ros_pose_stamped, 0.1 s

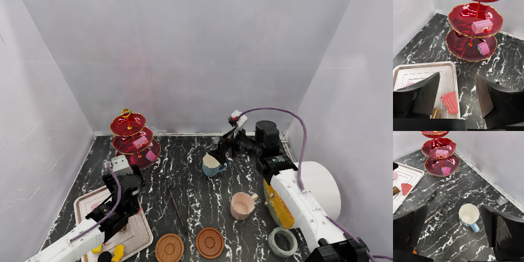R 424 -114 311, 60 77 -22, 79 -62 -1, 94. L 350 236 205, 89 39 -23, 41 -91 4, 60. Camera -52 -33 857, 70 0 -71, 0 -100 0
right_pose: {position: {x: 0.4237, y: -0.1139, z: 0.3108}, orientation: {x: -0.703, y: -0.340, z: -0.561, w: 0.276}}
right_gripper: {position: 0.0936}
left_pose: {position: {x: 0.3499, y: 0.2359, z: 0.2048}, orientation: {x: -0.766, y: -0.174, z: -0.608, w: 0.114}}
left_gripper: {position: 0.0603}

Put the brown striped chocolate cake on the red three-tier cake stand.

right_pose: {position: {x: 0.4235, y: -0.1140, z: 0.3108}, orientation: {x: -0.703, y: -0.340, z: -0.560, w: 0.276}}
right_gripper: {position: 0.0940}
left_pose: {position: {x: 0.2806, y: 0.2447, z: 0.1446}, orientation: {x: -0.816, y: -0.144, z: -0.551, w: 0.101}}
left_gripper: {position: 0.0594}
